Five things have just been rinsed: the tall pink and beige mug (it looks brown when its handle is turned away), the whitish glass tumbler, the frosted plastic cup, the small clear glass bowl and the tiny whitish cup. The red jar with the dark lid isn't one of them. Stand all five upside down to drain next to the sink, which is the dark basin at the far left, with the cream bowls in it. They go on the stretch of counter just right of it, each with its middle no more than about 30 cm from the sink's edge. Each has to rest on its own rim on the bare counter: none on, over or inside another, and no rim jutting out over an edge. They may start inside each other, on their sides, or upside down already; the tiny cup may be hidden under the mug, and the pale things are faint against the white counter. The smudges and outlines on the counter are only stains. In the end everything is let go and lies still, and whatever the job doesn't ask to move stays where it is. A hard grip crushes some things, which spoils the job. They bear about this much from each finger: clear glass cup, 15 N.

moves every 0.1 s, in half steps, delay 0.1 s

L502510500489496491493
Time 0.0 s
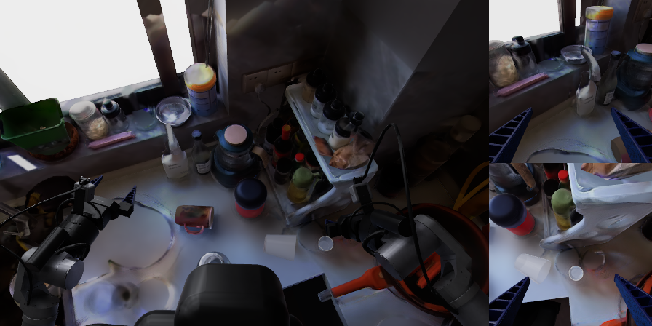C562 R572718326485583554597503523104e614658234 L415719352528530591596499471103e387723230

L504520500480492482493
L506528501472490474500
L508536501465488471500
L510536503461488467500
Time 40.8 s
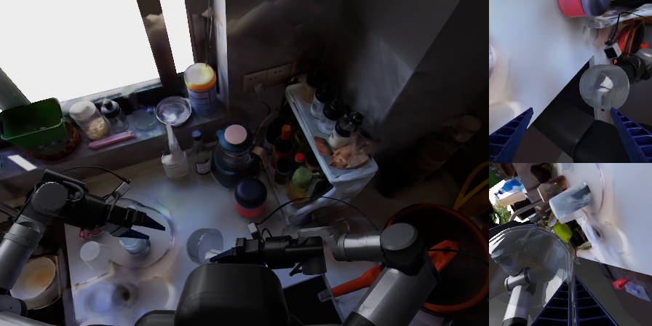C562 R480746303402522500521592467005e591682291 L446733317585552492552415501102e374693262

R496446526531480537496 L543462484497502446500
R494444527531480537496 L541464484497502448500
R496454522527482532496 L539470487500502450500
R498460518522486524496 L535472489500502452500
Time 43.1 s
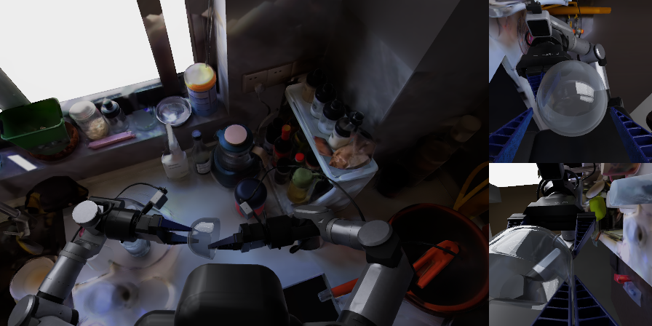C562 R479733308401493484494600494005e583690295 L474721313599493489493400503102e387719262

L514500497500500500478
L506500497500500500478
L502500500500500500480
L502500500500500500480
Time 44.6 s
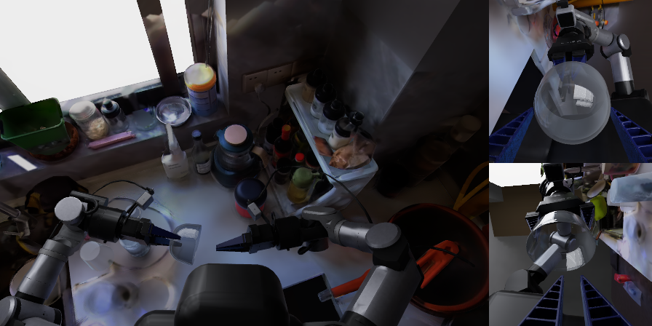C562 R484732307401492485493600494022e587688293 L459728309596522485520403489100e379707259

R502504498 L418552459524510544490
R502504498 L412556456522510544490
R502506498 L408560454520510544490
R502504498 L406562456520510546490
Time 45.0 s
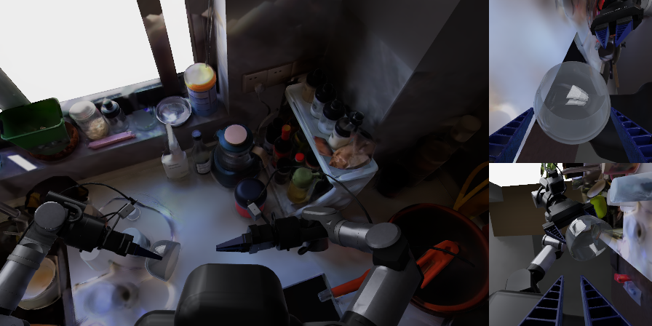C562 R484732307401493485493600494022e587688293 L441741300583554484548417471100e372695251

L404562456520510546490e483452445
L402560460520512544490e489460447
Re505508493 L402560462520512544490
Re505510493 L405560468520512544490
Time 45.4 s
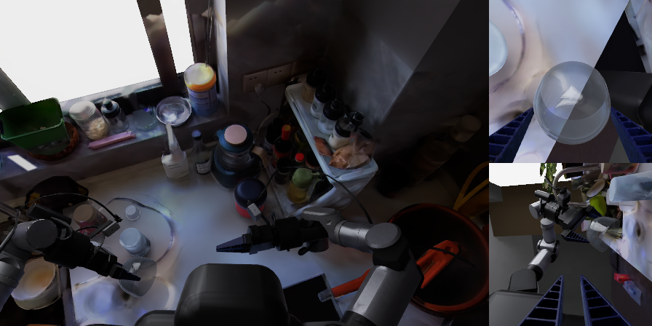C562 R485733306402493484494600494022e587689293 L420754292559580489569443456100e369685240

L411558470518512545490
L419554475518512545490
L428550478518514545490
L446544485516512541490
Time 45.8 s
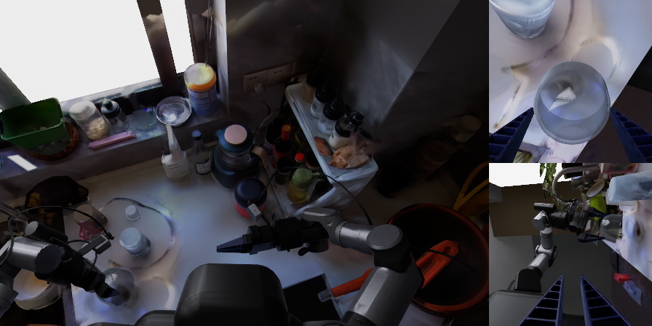C562 R485733306401493485494600494022e588689292 L402766287528596497578475443100e368680232

L459540488515510537490
L475532490512510527490
L487524489508508521490
L494512497503504512490
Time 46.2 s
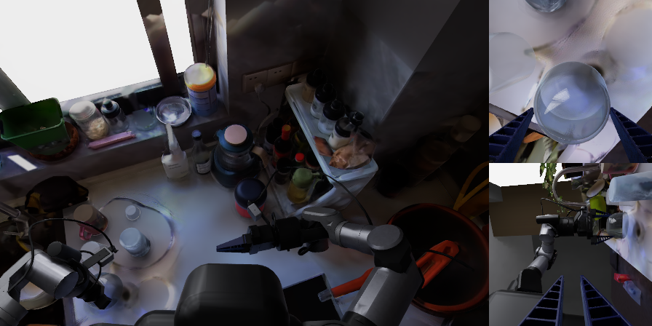C562 R485733307401493485494600494022e588689292 L395773286506600506577499436100e369680228

L500504498
L498498504
hold
hold
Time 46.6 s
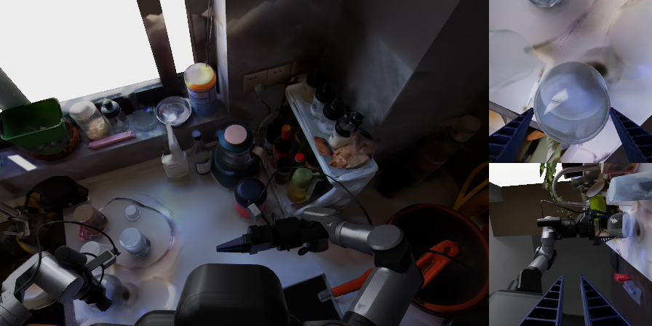C562 R485733307401493485494600494022e588689292 L396774285505600505577499436100e369680229

hold
L498508502
L498518502
L498524498
L498524500
L500520500
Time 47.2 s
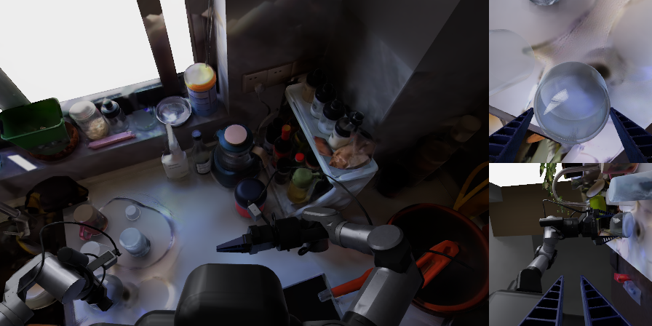C562 R485733307401493485494600494022e588689292 L395778285505600505576499436100e369681230

L500516500
L500510500502500500514
L500504500
hold
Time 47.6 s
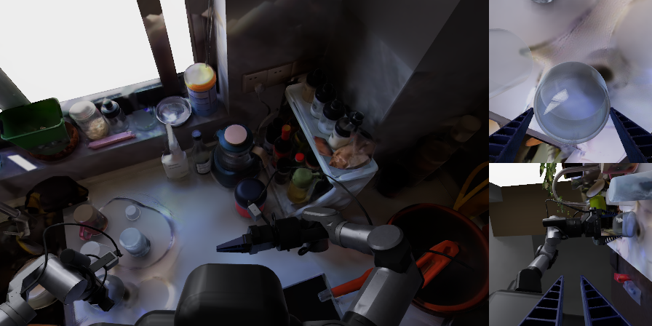C562 R485733307401493485494600494022e588689292 L395780285505600506576500436102e369682230

hold
L500480498
L500458498
L498434500
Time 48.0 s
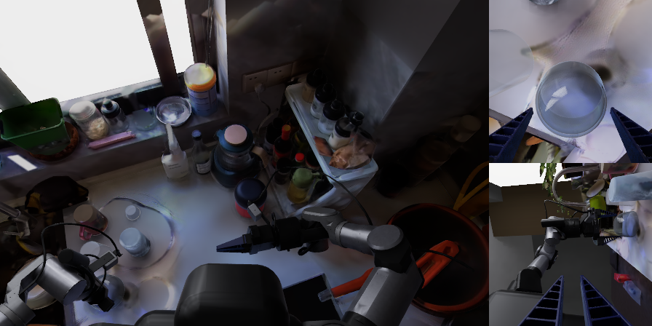C562 R485733307401493485494600494022e588689292 L396776285505600506577500436102e369680228

L498420498
L498422500
L498430500
L498462502
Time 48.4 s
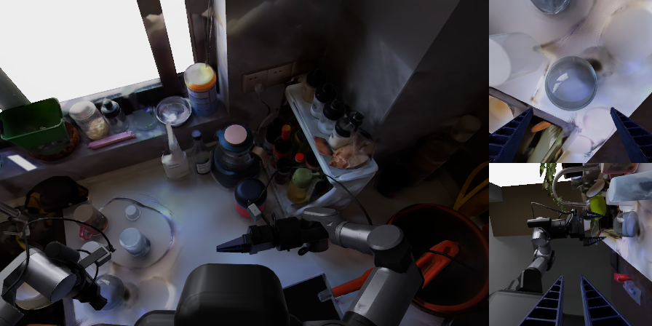C562 R485733307401493485494600494022e588689292 L396760285505600505577500436102e369677225

L498490502
hold
hold
hold
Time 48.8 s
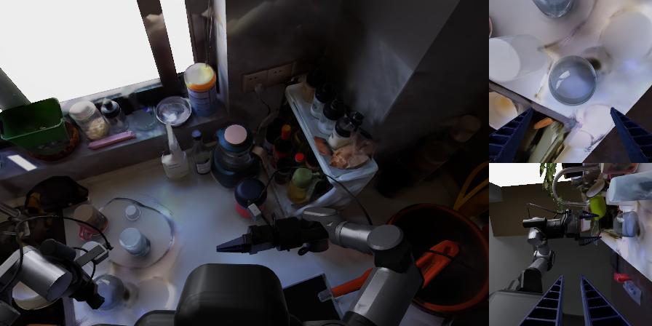C562 R485733307401493485494600494022e588689292 L395759285505600506577500436102e369676224

hold
hold
hold
hold
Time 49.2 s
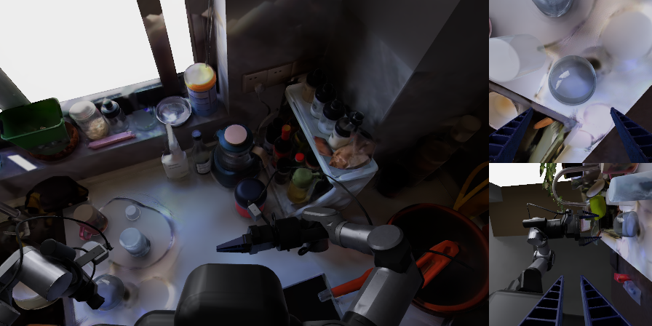C562 R485733307401493485494600494022e588689292 L395759285505600506576500436102e369676224

hold
hold
hold
hold
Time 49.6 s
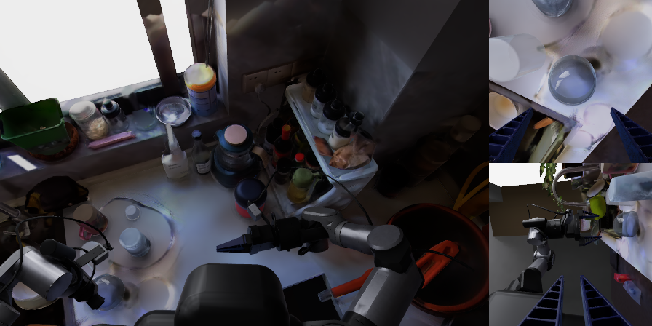C562 R485733307401493485494600494022e588689292 L395759285505600506576500436102e369676224

hold
hold
hold
hold
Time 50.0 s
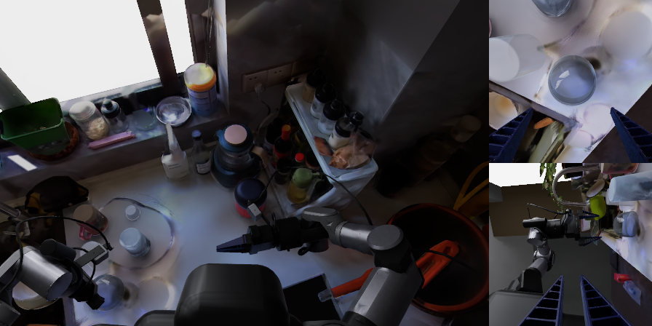C562 R485733307401493485494600494022e588689292 L395759285505600506576500436102e369676224

done
